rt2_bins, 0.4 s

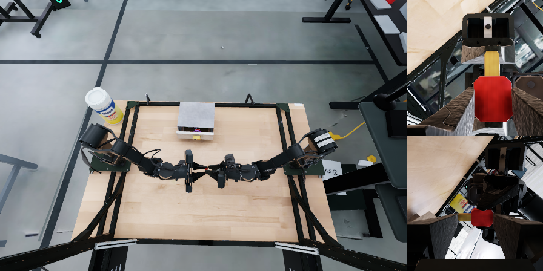R -67 -5 133, 18 96 -20, -61 27 74, 45. L -72 12 140, 15 -97 -21, 77 -2 64, 23. Camera -243 14 920, 40 1 -92, 2 -100 0

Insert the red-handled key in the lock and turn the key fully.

0 128 128 128 128 128 128 64 128 128 128 128 128 128 255
